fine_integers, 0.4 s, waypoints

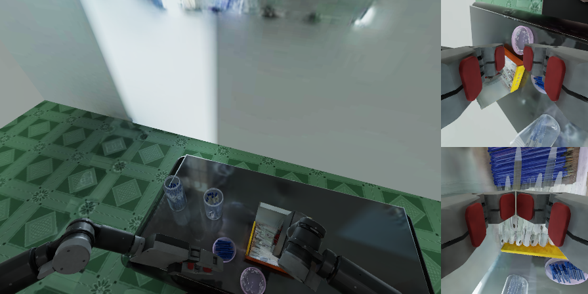R 377 -232 36, 25 -4 -97, -86 46 -24, 4. L 251 12 158, -3 -77 -64, 2 64 -77, 35. Base. Camera 81 0 927, 67 0 -74, 1 -100 1
37659,-23213,3574,-15212,25161,-2449,436,25063,1190,15770,-526,-28249,13294,3475,0,0,0

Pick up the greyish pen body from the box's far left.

37426,-23736,4468,-15227,25159,-2421,364,25043,1147,15782,-471,-28254,13258,3388,-13,41,-5
